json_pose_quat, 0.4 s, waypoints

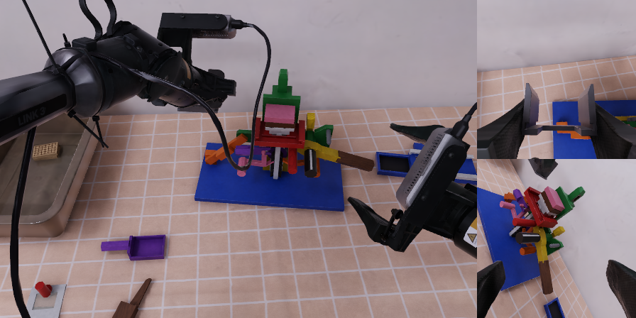R 352 -155 161, 84 47 -27, 49 -46 75, 100. L 516 91 162, 69 -14 -71, -16 -99 4, 56. Camera 14 18 543, 68 2 -73, -1 -100 -3
{"right": {"position": [0.352, -0.155, 0.161], "rotation": [0.115, 0.612, 0.509, 0.595], "gripper": 0.100}, "left": {"position": [0.516, 0.091, 0.162], "rotation": [0.049, 0.924, -0.065, 0.374], "gripper": 0.056}}

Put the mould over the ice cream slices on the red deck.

{"right": {"rotation": [0.115, 0.611, 0.509, 0.595]}, "left": {"position": [0.447, 0.024, 0.213], "rotation": [0.068, 0.918, -0.055, 0.386], "gripper": 0.045}}
